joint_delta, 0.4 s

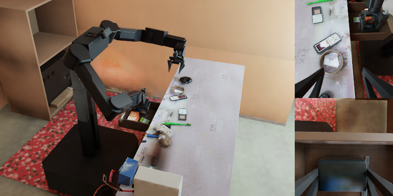R joints -55 24 98 -96 -51 13 48, 311 20 -56, -2 42 -91, 100 5 0, 73. L joints 61 -50 -58 63 63 -83 -37, 460 264 132, -1 -71 -70, -100 1 0, 68. Camera 900 -1533 1167, -28 78 -56, 94 33 0

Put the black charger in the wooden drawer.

R501500502500502500500465
